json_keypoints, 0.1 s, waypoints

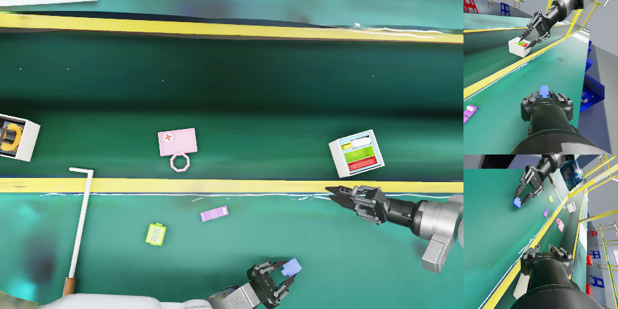R 444 -258 108, 26 70 -67, 56 46 69, 31. L 272 -174 46, 22 -72 -66, -82 -51 27, 30. Camera 430 12 868, 13 -6 -99, 0 -100 6
{"right": {"points": [412.9, -341.6, 187.4, 429.6, -269.2, 89.8, 457.9, -246.0, 125.2]}, "left": {"points": [244.9, -87.4, 125.3, 251.0, -186.2, 52.9, 292.1, -160.8, 39.1]}}

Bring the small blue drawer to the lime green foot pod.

{"right": {"points": [391.6, -316.3, 170.3, 398.8, -222.4, 91.8, 440.3, -216.4, 118.6]}, "left": {"points": [253.9, -29.7, 121.9, 280.5, -134.0, 67.8, 291.9, -122.9, 55.7]}}
